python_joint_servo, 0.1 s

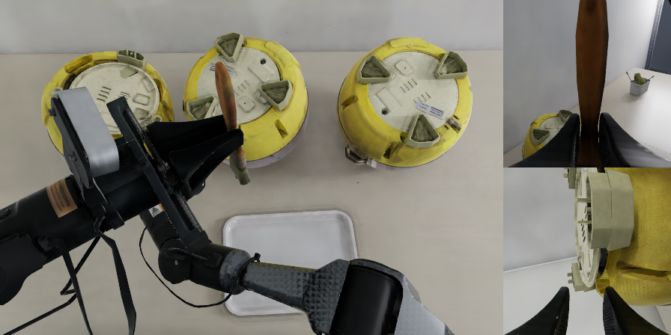R joints 70 124 -91 63 -41 51, 330 227 235, 82 57 -11, -20 11 -97, 25. L joints -43 57 -72 -38 26 32, 200 32 514, 54 -84 -3, -84 -54 4, 14. Camera -3 -11 863, 44 4 -90, 2 -100 -4
right.servo_j([1.230, 2.168, -1.591, 1.093, -0.711, 0.885])
right.gripper.move(0.025)
left.servo_j([-0.750, 0.989, -1.258, -0.660, 0.455, 0.565])
left.gripper.move(0.014)

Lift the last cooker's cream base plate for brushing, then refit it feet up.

right.gripper.move(0.026)
left.servo_j([-0.750, 0.988, -1.257, -0.660, 0.453, 0.565])
left.gripper.move(0.000)
